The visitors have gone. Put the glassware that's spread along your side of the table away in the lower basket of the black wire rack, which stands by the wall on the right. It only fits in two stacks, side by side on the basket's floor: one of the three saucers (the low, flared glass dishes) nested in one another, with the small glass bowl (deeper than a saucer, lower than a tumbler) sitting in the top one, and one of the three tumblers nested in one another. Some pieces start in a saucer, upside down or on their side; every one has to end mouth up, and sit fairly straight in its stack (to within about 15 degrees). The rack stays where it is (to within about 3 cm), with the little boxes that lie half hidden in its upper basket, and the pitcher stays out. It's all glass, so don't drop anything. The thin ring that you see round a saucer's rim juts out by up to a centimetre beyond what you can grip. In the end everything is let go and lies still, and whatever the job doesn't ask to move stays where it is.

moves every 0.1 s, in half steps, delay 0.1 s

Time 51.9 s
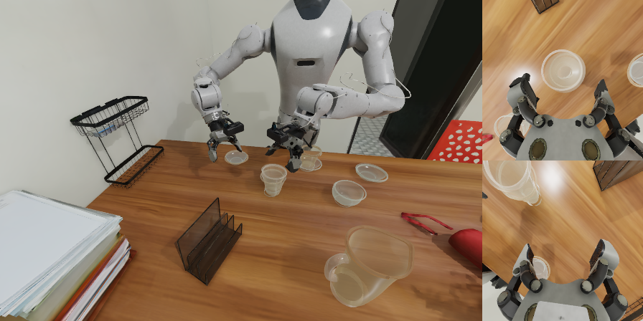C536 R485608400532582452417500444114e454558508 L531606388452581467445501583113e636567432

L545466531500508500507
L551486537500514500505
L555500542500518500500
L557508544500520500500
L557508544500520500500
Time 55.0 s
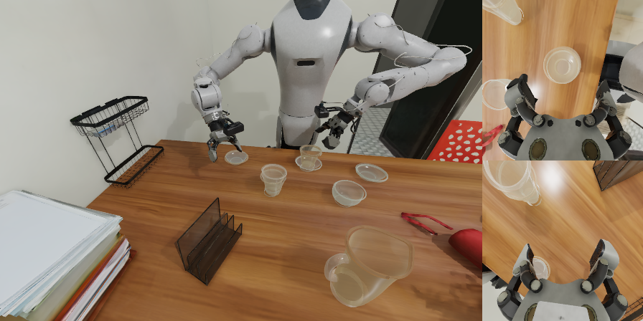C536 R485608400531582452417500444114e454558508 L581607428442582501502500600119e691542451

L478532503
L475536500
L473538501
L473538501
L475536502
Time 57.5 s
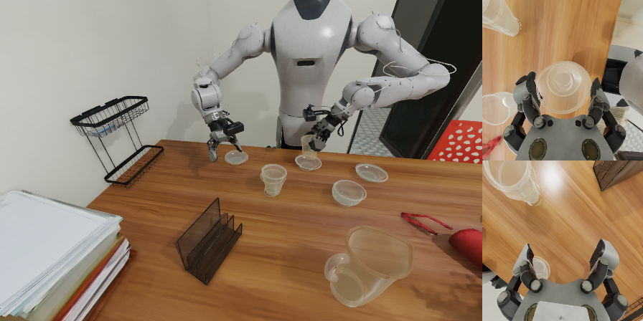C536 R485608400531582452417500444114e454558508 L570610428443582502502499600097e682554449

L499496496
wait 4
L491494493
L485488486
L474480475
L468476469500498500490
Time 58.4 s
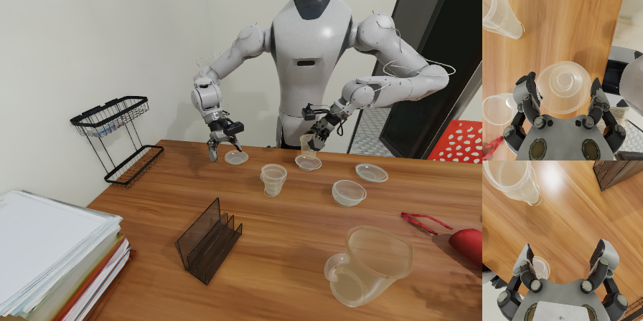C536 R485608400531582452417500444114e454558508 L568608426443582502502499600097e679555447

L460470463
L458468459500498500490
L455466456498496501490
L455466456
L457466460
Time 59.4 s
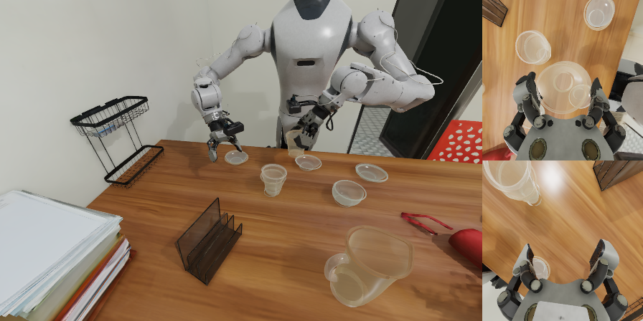C536 R485608400531582452417500444114e454558508 L547592407443582500498499600097e656559430

L453480457500496500490e458470457
L454486452
L451494456
L453498457499498498490
L471502472
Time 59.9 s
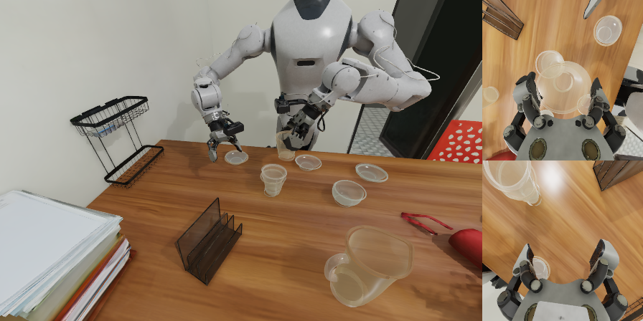C536 R485608400531582452417500444114e454558508 L535588396443582499496499600097e644554422

L476504479e481480483
L475508477500498500490e481478483
L477506476
L481504483
L485504486
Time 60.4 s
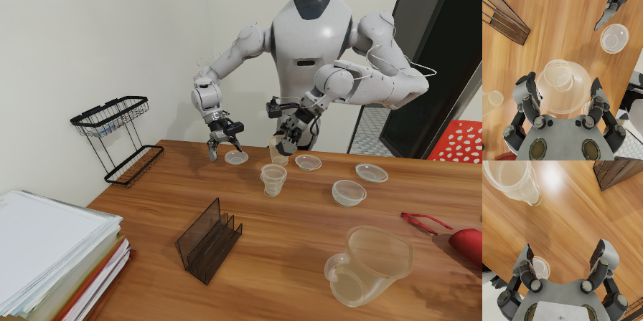C536 R485608400531582452417500444114e454558508 L528589390443582498495499600097e637551418

L487504487
L490506489
L490506489
L490504491498498501490
L490504491e494488494
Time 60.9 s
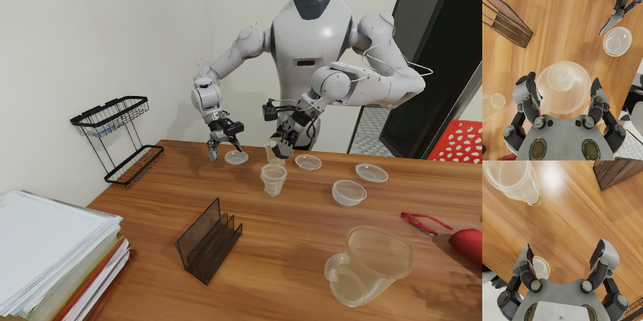C536 R485608400531582452417500444114e454558508 L525589387443582497494500600097e634550417

L492504494e495486491
L498504494
L501504497
hold
hold
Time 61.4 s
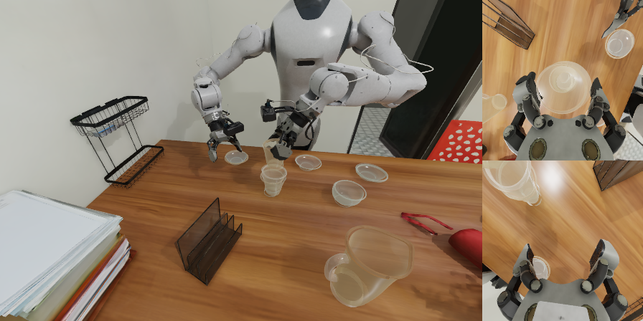C536 R485608400531582452417500444114e454558508 L524589386442582496494500600097e633549417

L500508500
L500512500
L501516502
L501518504
L501518504
L501516502
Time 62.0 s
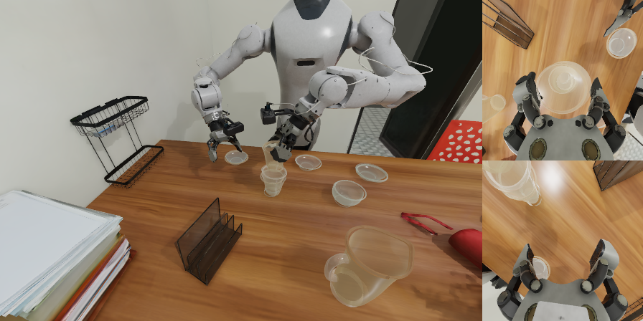C536 R485608400531582452417500444114e454558508 L524592386442582496494500600097e633549417

L501518502
L501516502
L501516504
L501516502
L501516502
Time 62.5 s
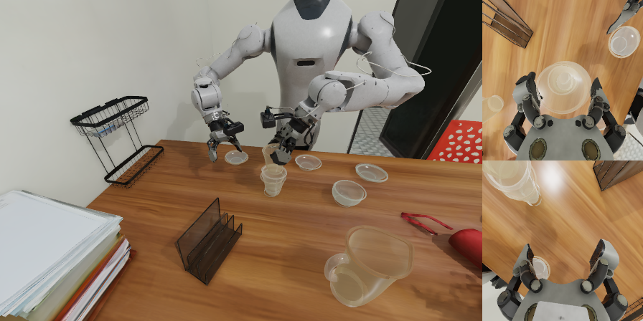C536 R485608400531582452417500444114e454558508 L524595386442582496494500600097e633550418

L501518502
L501518502
L501516504
L501516504
L501516502
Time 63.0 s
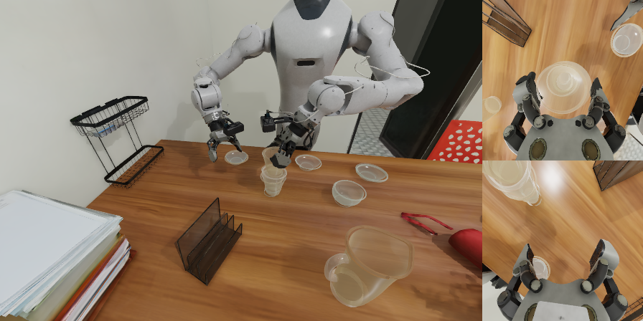C536 R485608400531582452417500444114e454558508 L524598386442582496494500600097e633551418

L501516502
L501516502
L499518504
L501518504
L501516502
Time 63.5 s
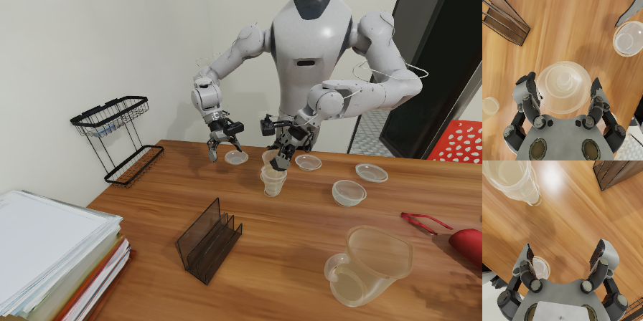C536 R485608400531582452417500444114e454558508 L524601386442582496494500600097e633552419

L501516502
L501516502
L501516504
L501518502
L499516503
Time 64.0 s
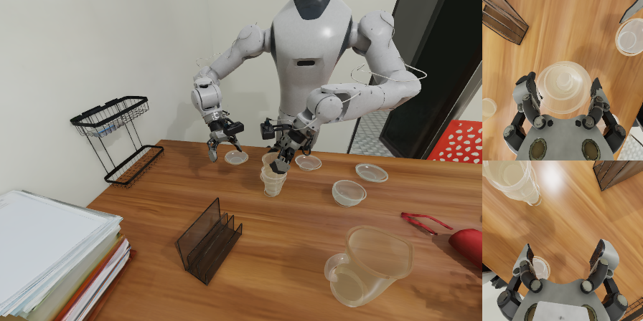C536 R485608400531582452417500444114e454558508 L524604386442582496494500600097e633553419

L501516504
L501516504
L501516502
L501516502
L501516504
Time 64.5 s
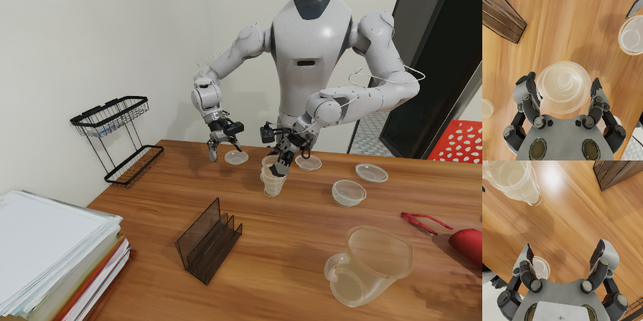C536 R485608400531582452417500444114e454558508 L524607386442582496494500600097e633554420

L501514504
L501514502
L501516502
L501518504
L501518504
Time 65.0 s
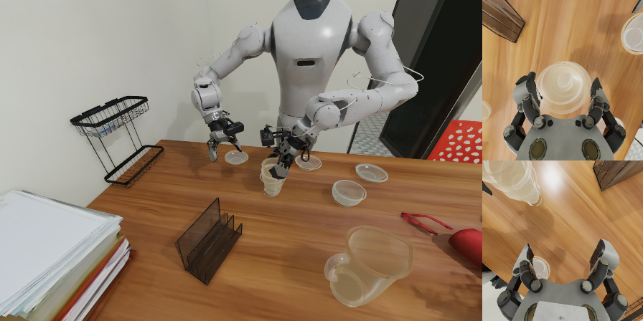C536 R485608400531582452417500444114e454558508 L524610386442582496494500600097e632554420

L500500500
L500500500500500500490
hold
hold
hold
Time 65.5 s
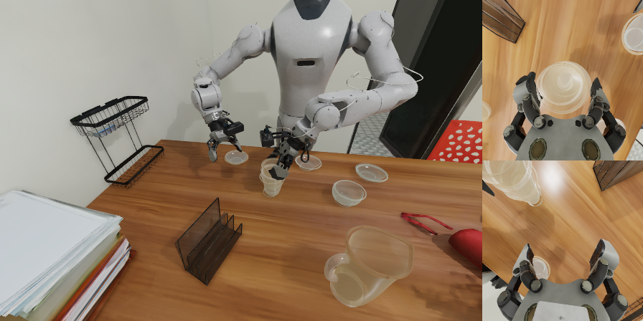C536 R485608400531582452417500444114e454558508 L524610386442581496494501600097e632555420

hold
L500502500500500500517
L500502500500500500517
L500500500500500500515
hold
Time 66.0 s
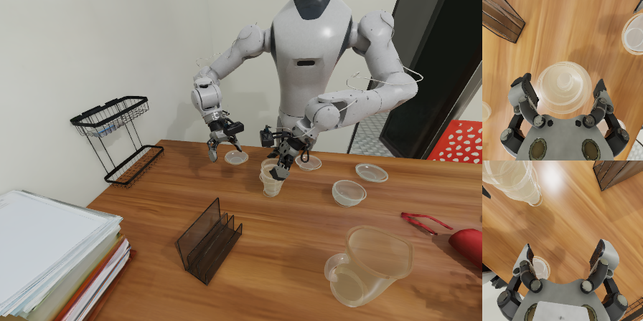C536 R485608400531582452417500444114e454558508 L524610386442581496494501600111e632555421

hold
hold
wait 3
R511500502496496501460
R525502506495490504460
R543504513491484505460 L509490501
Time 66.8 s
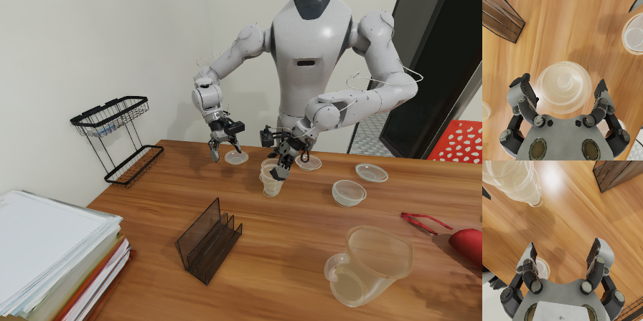C536 R487608400532582451418498443092e454558508 L524610386442581496494501600113e633555420

R553504513489482506460 L515478501
R562506519490480508460 L523468498
R568506519488478508469 L527462499
R575506521488476508485 L531454498
R575508521488474508495 L531450498
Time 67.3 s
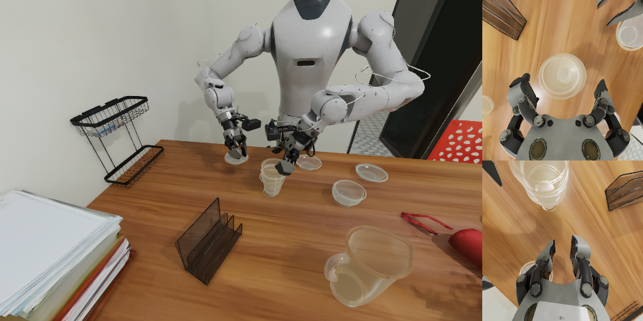C536 R500608403534579448429485431027e455559511 L529604387442582497494500600113e638553420

R575506521486474507500 L540450494498498501500
R573506521487476506500 L548452492498496501500
R573508521487476506500 L559464486498492501500
R574506519487476506500 L564472484498488501500
R575508521488478508500 L569482485500488500500e557504523
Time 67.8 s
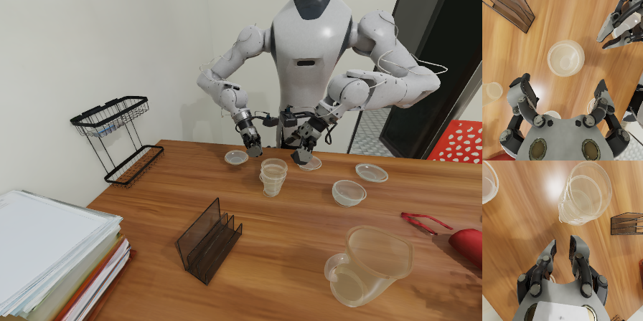C536 R517609407539575446448470420025e458562511 L541593385442581494490501599113e649550420

R575506521487478506500 L567484485501488502500e553506524
R577508520487476506500 L567484485501488502500
R574508519487476506500e526528495 L569482485498488501500
R574506519487478506500 L569482485498488501500
R575508521489478506500 L569482485500488500500
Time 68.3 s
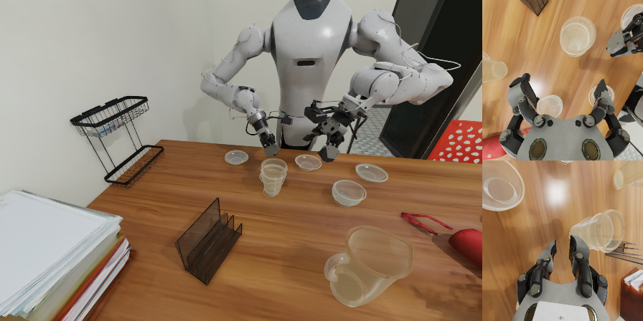C536 R534611411543572445467456416024e462568510 L558589381442581487479501598113e663549426

R577508522489476506500 L568482483500488500500
R574506517487478506500 L568482483498488501500
R574506517487478506500 L569484485498486501500
R574508517487478506500 L569484487500486500500e545488533
R572510513487478506500 L567482485501488502500e541486532
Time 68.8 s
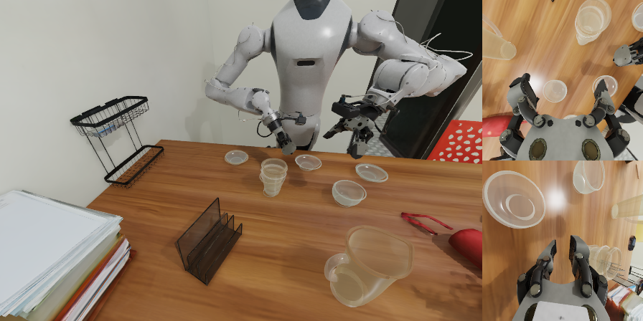C536 R551613415548569447486446417024e467572508 L573585378444580481470501595113e675544431

R574510512487478506500 L567484485501488502500
R573510511488478508500 L569484485498488501500
R573510511488476508500 L569482485498488501500
R572510507487476506500 L569482485500488500500
R572510505486478507500 L569484485500488500500
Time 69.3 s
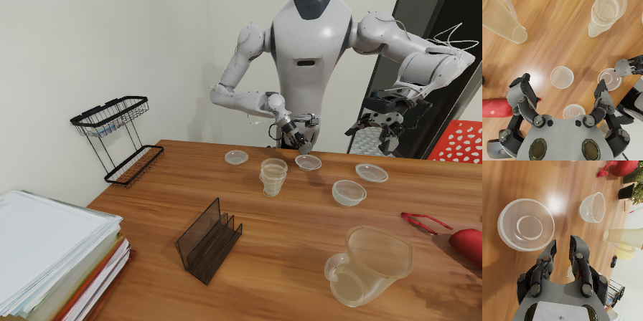C536 R570616418554567449508435424024e475577500 L592580374445580475459500591113e686537440

R571512503486478509500 L569484485500488500500
R573512504488476508500 L569484487499488498500
R572512500488478508500 L569482485497488499500
R572512500486478509500 L569482485498488501500
R574512500486476507500 L571484484500486500500e522460533
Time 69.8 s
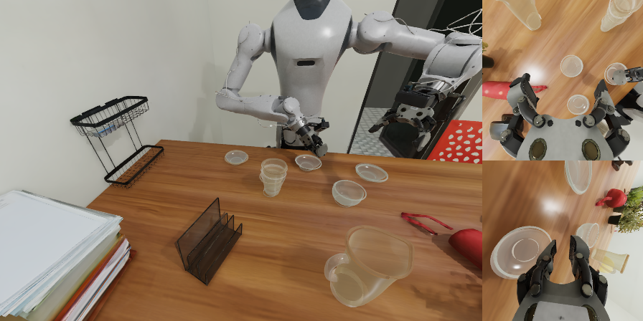C536 R587620419558565452528428436024e483580490 L609576370447579469450500586113e694527448

R573512496486476507500 L573486483500486500500e519458531
R569512493486478509500 L569484485500488500500
R570512495486478509500 L573486485501488497500
R570512495486476509500 L573484483500486500500
R568512494486478509500 L569484485500486500500
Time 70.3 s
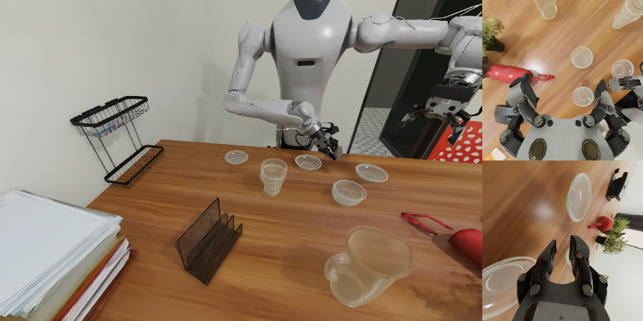C536 R603623418563564456543424451024e492580480 L624572367450579464442500581113e699516455

R542506494491486505500 L545494491501492497500
R532504495492490503500 L536496494499494498500
R528506495493490505500 L536494494500494500500
R529504498495490504500 L542494492502492499500
R522502497494494502500 L528496495
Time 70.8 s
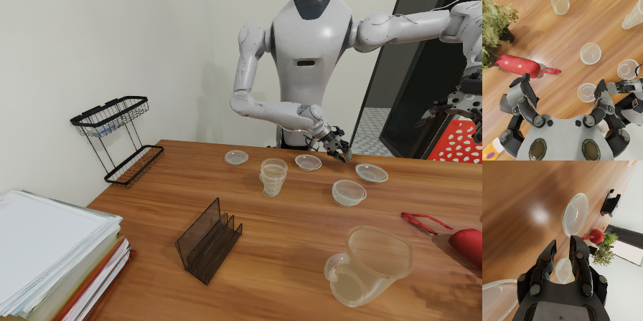C536 R615626417565564460553424464024e500578472 L637568364453579460435500576113e700506459

R509502497 L522496497500496500500
R504500501 L520498495
L520498495499496498500
L518498496
L516498499
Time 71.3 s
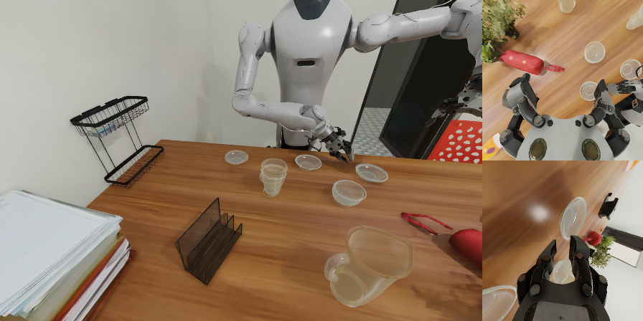C536 R617626417565564460554423466024e502577471 L642567362454579459433500574113e700503460

L516498497500496500500
L516498497
L510498499
L506500498
L502500499
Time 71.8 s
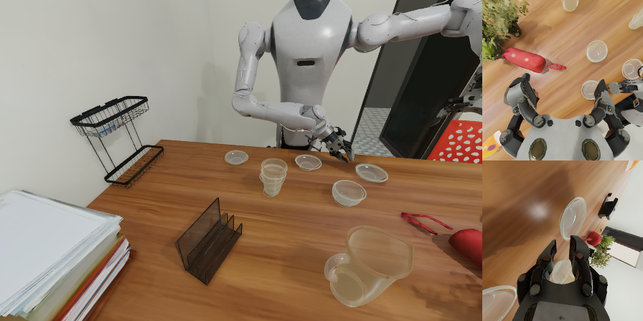C536 R617626417565564460554423466024e502577470 L645567362455579458432500573113e700501461

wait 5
R507508495
R514514493
R524520490
R530524488
R527524486
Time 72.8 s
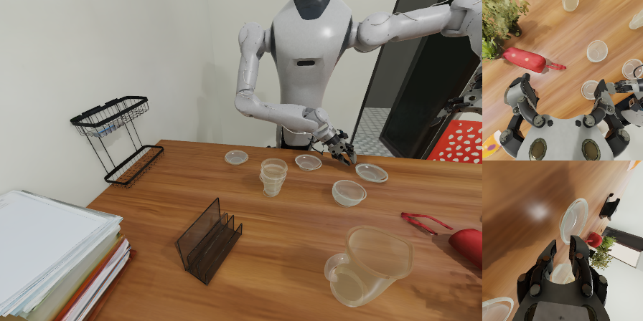C536 R620630415565564459555423467024e505577469 L645567362455579458431500573113e700501461

R525522487
R519516489
R514512493
R508506497502500499476
R503502501502500499476
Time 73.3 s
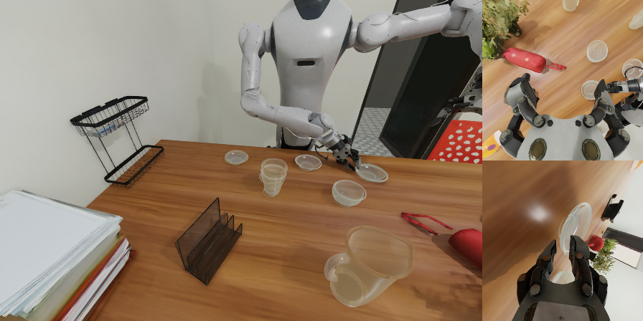C536 R624634412565564459555423466019e512577468 L645567362455579458431500573113e700501461

R501500502500500500488
R500500500500500500492
R500502500500500500492
R500502500500500500492
R500492500
R498484501
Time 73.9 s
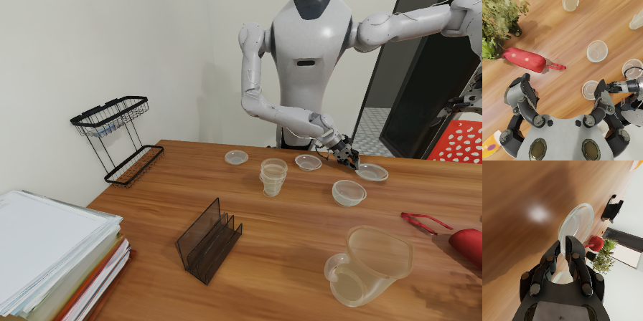C536 R625634412565564460555423466009e512577468 L645567362455579458431500573113e700501461

R500472500
R501464496
R503460497
R502460495
R503474497
